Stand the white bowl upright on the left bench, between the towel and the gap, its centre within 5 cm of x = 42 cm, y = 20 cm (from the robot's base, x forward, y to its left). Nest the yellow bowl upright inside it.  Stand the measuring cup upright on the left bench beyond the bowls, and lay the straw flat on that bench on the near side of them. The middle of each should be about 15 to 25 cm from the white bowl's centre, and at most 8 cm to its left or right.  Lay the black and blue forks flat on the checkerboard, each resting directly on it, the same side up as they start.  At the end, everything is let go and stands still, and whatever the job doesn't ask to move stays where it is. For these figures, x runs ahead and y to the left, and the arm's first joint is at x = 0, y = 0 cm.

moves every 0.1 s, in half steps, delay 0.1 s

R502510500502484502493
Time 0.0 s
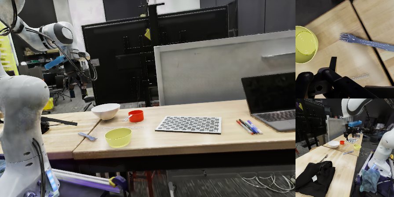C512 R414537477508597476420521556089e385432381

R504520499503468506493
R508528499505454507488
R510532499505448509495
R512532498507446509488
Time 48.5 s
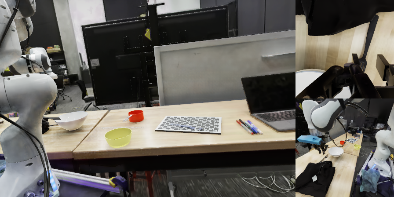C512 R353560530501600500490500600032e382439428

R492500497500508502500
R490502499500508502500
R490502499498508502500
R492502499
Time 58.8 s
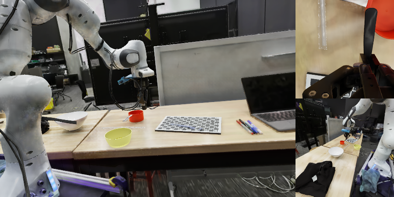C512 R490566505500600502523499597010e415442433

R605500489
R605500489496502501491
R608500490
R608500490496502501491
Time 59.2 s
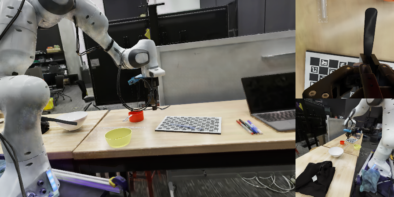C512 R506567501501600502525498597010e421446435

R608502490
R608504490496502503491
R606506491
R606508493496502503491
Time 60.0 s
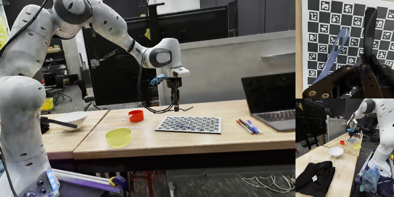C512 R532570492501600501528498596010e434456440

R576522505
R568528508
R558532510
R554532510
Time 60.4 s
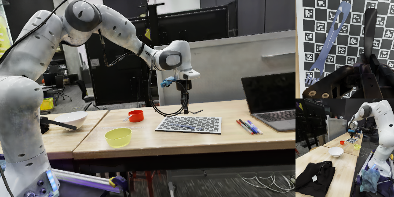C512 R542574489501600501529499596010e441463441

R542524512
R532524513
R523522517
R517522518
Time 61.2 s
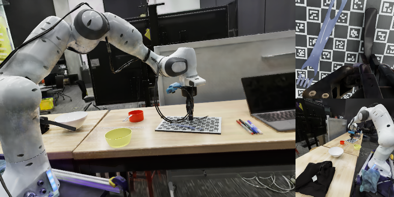C512 R547582488499600500529500596010e446470443

R520516515
R520512515
R519506517
R519502517
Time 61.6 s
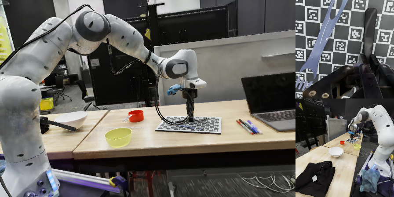C512 R547584488499600499529501596010e447471443

R517500520
R517500518
R517500518
R516500514
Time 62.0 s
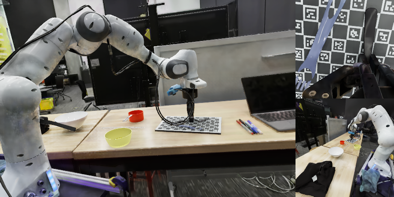C512 R548584489499600500529500596010e447472443

R511502508
R505500505
hold
R496498499
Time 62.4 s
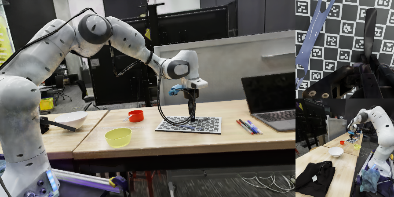C512 R550585490500600500528499596010e448474444

R495496497
R495496497
R495498497
R495498497
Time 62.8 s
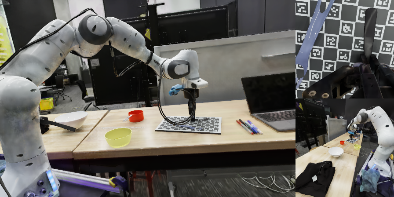C512 R550585490500600500528500596010e448474444

R498498498
R498498498
R498498498
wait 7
R498498498500500500517
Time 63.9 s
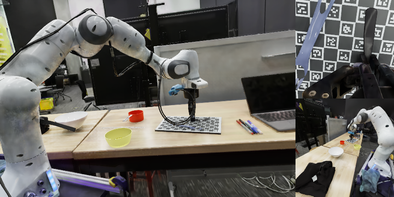C512 R550585490499600500528500596010e448474444

R498498498500500500517
R498498498500500500517
R498498498500500500509
R497500496
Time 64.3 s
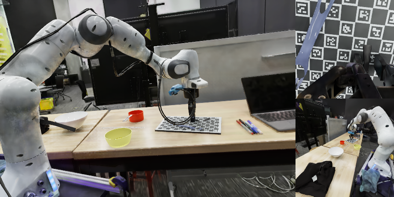C512 R550585490500600500528500596026e448474444

R497500496
R497502496
R498500498
hold
hold
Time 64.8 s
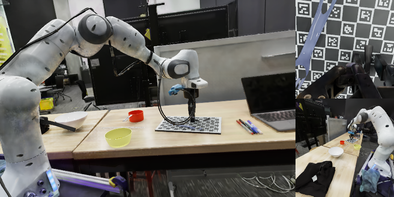C512 R549585490499600500529500596027e448473443

hold
R496476503
R493450505
R469438513500496500500
R444436520500490500500
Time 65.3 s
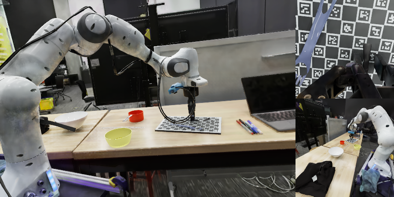C512 R549580490500600500528500596027e446471443

R421448528498478500500
R409460529498466500500
R403470530498458500500
R407476528500454498500
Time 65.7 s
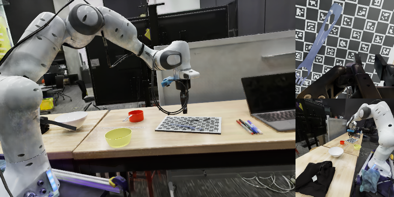C512 R537572496499600499515501599027e440463442

R413480525502452498500
R417482524501452496500
R419484526501450496500
R419486528503450495500
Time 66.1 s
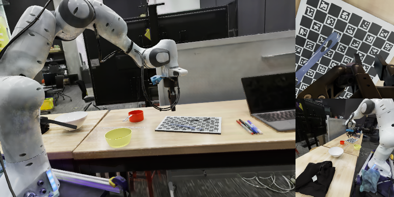C512 R525570500498600498495502600027e434456440

R420486530503450495500
R421486528503452495500
R421486528503452495505
R423486529503452495505
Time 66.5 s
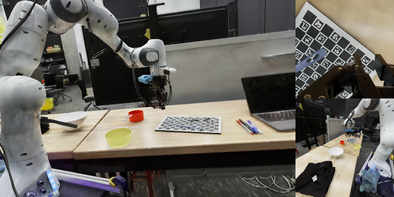C512 R511568505499600497471503596027e428451438

R423486529503452495505
R426486531503452495500
R426486531503452495500
R426486533503452495500
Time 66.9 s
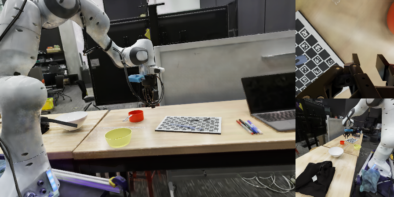C512 R497566510499600496449503586032e422446435

R428486533503452495500
R428486535503452495500
R428488535506452497500
R428488535506452497500
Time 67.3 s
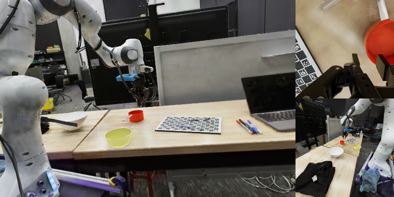C512 R483564515501600496430503571032e418443433

R457492524506466497500
R463492524504468497500
R469492523504470497500
R467494525504470497500
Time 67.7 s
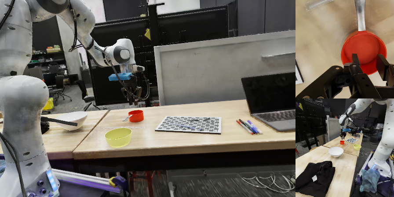C512 R473562518501600496417503556032e414441431

R479496519504478497500
R483496519504482497500
R488496516504484497500
R488496518506484497500
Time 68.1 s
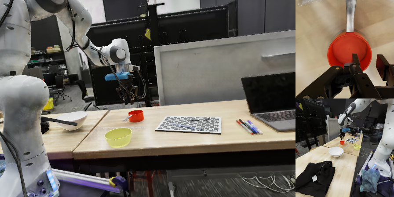C512 R467561521502600496412504547032e413441430

R490498518506486497500
R492498517506486497500
R494498517504488499500
R496498517504488499500
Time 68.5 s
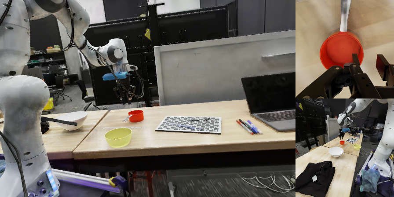C512 R463561522502600496409504541032e412440430

R496498517504488499500
R500498514504492499500
R504500512504494497500
R507500509
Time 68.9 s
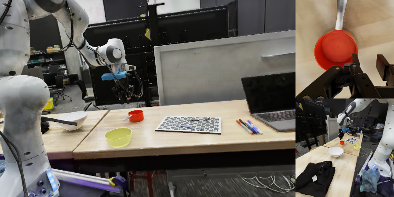C512 R461560523502600496407503537032e411440430

R509500509
R511500508
R512500510
R512500510
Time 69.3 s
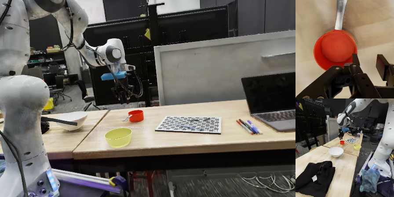C512 R461560523503600497407504536032e411440430

R511502506
R509502505
R505504503
R501504504
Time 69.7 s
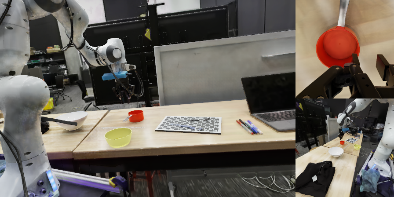C512 R463560523504600498407504535032e411440430

R497504505
R497504505
R498504502
R500504502
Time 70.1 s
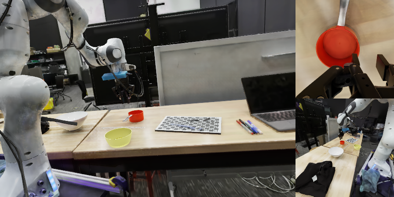C512 R463560524504600498406505535032e411440430

hold
hold
hold
hold
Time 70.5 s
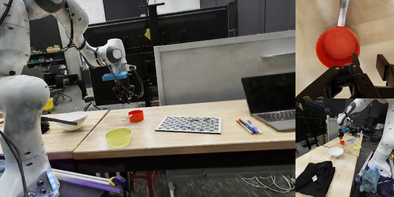C512 R463560524504600498407504535032e411440430

hold
hold
R505524503
R510548503
R512566502
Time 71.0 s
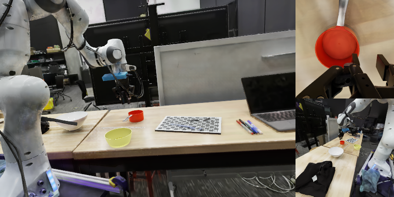C512 R463561524504600498407504536032e411441431

R512572500
R510564499
R506542497
R506530497
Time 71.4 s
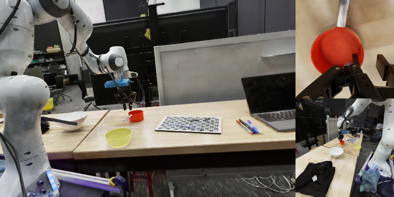C512 R464572524504600498407504536032e413444436

R503522495
R503520495
R503522495
R503522495
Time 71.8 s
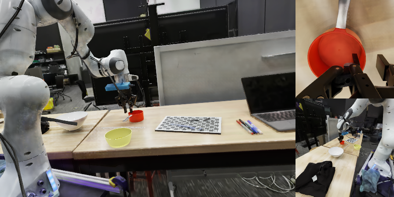C512 R464575525504600498407504536032e414445438

R503524493
R503522493
R503518493
R501512494
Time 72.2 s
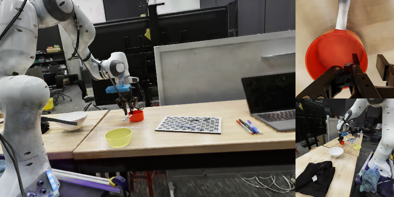C512 R465578525504600498407505536032e415446439

R501506494
R499502494
R499500494
R499500496
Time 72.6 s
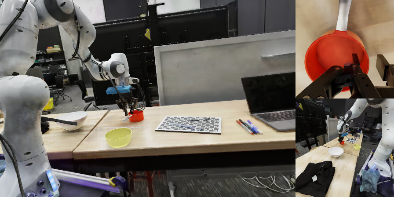C512 R465579524504600498407505536032e415447440

R497500496
R496500499
R494500499
R496498499500500502468
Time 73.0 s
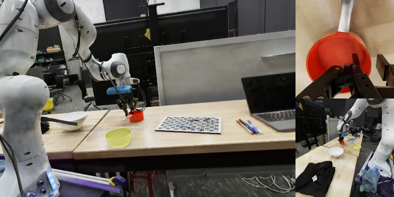C512 R465579524504600498407504536032e415447439

R498498498500500502468
R500496498500500502470
R500496498500500500479
R500496498500500500488
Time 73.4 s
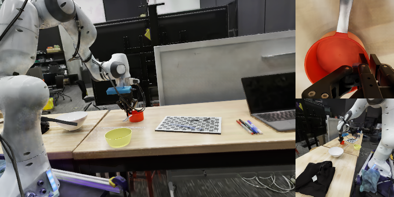C512 R465580524503600498407503536009e416447439

R498496500500500500494
R498496500500500500494
R500496498500500500494
hold
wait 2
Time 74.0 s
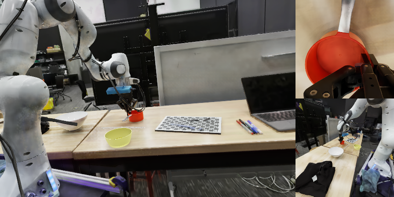C512 R465579524503600498407503535006e416446439

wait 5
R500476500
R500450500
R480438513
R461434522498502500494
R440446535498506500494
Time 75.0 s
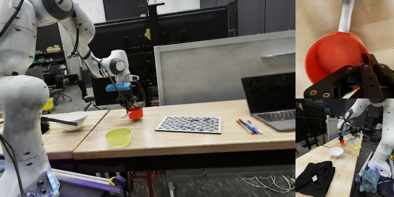C512 R463572525503600500406503535006e414444436

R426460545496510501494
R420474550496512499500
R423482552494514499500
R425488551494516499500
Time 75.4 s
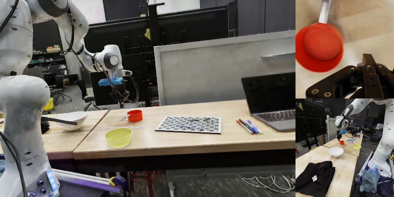C512 R453567531502600501408501538000e411442435

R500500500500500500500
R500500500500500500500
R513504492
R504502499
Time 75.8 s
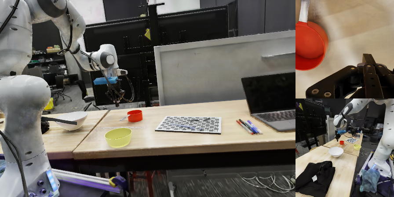C512 R448566533501600501408501540000e409442435

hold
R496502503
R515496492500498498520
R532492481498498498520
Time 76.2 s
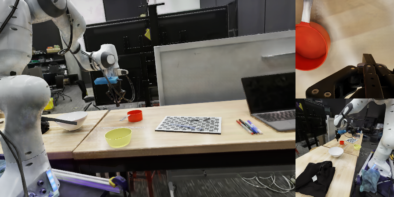C512 R449565533501600501408501540002e410442435

R554488468497496496533
R570484455495494495525
R568508454493494495516
R560532457493494493507
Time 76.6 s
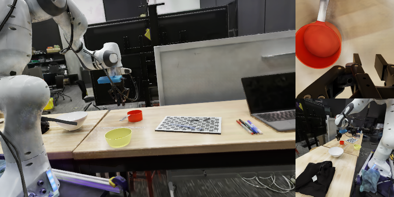C512 R455564530502600501408501539032e411442433

R538556470493494493500
R524566484495494495500
R518562499497496494500
R517558506497496494500
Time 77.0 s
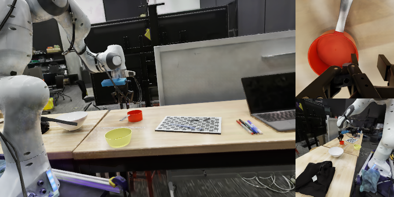C512 R460570524502600499407502537036e413443434

R517550508499498494500
R517544508499498494500
R517538508499498494500
R517534508499498494500
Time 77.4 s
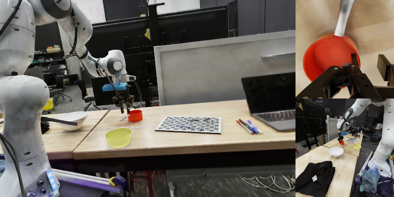C512 R460576524502600498407503537036e414444437

R517534508499498494500
R517534508499498494500
R517534506
R517528506
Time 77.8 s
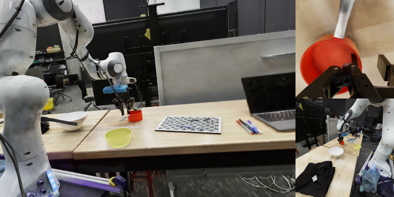C512 R460578524502600498407503537036e414445438

R517522506
R517516506
R517514506
R515512506
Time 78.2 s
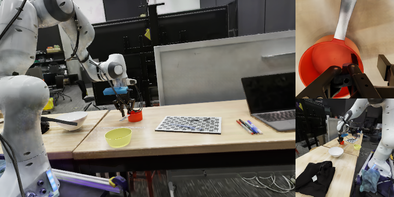C512 R461580524503600498407504536036e415446439

R511508506
R507504507
R505500507
R503498506
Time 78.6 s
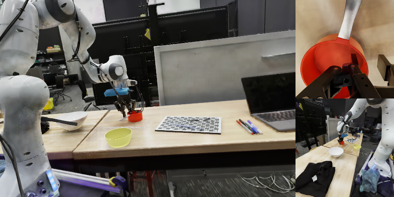C512 R462582525505600498407505535036e415447440

R500498502500502500464
R498498500500500500464
R498500498500500500466
R498500498498500500476
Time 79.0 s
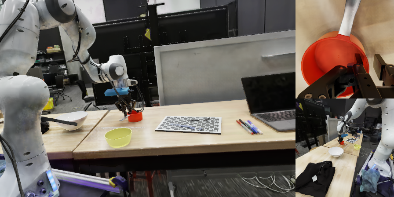C512 R463581525505600498407505536020e415447440

R498500498498500500485
R498500498500500500493
R498500498500500500494
R498500498500500500494
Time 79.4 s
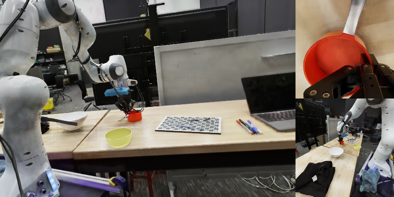C512 R462581525505600498407505536007e415447440

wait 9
R498486498
R498474498
R494454501
R490436503
R470430515498502502494
R449434526
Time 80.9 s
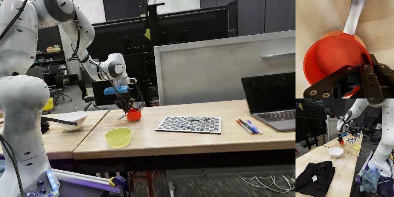C512 R461578527505600499407505536007e414446439

R433444536498506500494
R424456544498508500494
R420466544496508501494
R422470546496508503494
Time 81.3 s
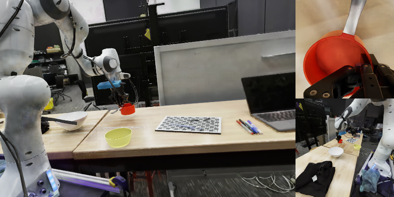C512 R450571533506600499408505539007e410444438

R426474547496508503494
R428476549498510502494
R429480551498510500494
R429484553496510501494
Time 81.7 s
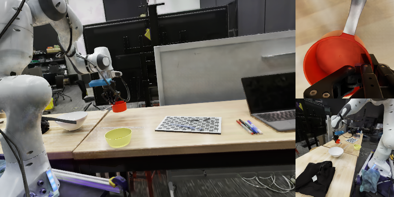C512 R438567540505600499410505543007e406445439

R427486553496508501494
R428488557496508501494
R430488557496508501494
R430488557496510501494
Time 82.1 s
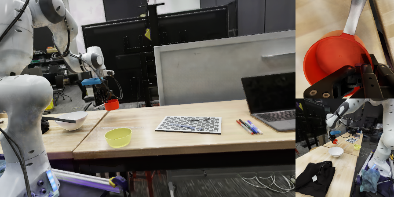C512 R426566547505600499412505547007e403446442

R430490557496510503494
R428492559496510503494
R428496559496508503494
R426498559496508501494
